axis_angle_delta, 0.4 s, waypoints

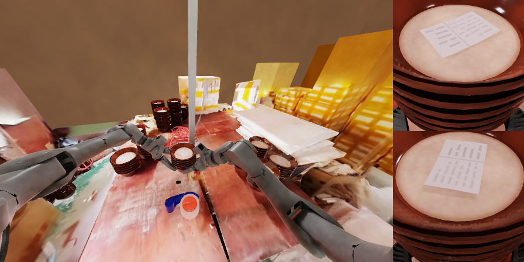R 540 58 87, 43 53 -73, 78 -62 0, 120. L 571 157 92, 4 -69 -72, -100 -6 0, 120. Base. Camera 43 23 643, 86 -1 -51, 0 -100 0

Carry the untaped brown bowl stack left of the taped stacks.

right position: 0.0 0.0 0.0; gripper: 11.9
left position: 0.0 0.0 0.0; gripper: 11.9
base: 0.1 0.2 -2.3
